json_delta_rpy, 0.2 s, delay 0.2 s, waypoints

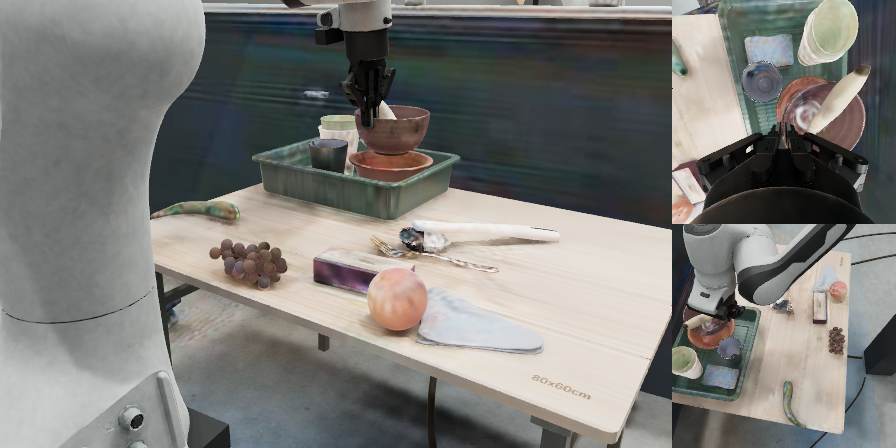R 710 112 165, 13 -1 -99, 96 -23 13, 7. Camera -266 -377 363, 81 47 -35, 50 -87 0

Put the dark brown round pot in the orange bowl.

{"arm": {"position": {"x": 11.1, "y": 4.5, "z": -9.9}, "rotation": {"roll": -0.8, "pitch": 0.2, "yaw": 3.1}, "grip": 0.00}}
